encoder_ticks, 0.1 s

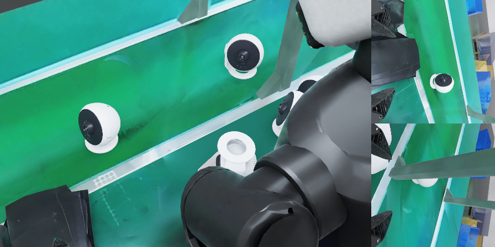R joints 3 -7 -47 -130 33 47 93, 378 -442 233, 76 30 -58, 39 -92 2, 88. L joints 32 9 61 -141 1 45 -76, 275 446 241, 77 -30 -57, -38 -92 -3, 88. Camera -135 390 955, 53 -34 -78, -54 -84 0
2085,1969,1518,567,2418,2578,3110,88,2415,2146,2744,443,2064,2563,1178,88

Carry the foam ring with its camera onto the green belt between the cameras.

2123,1957,1545,539,2387,2579,3092,46,2434,2139,2710,428,2050,2542,1182,56
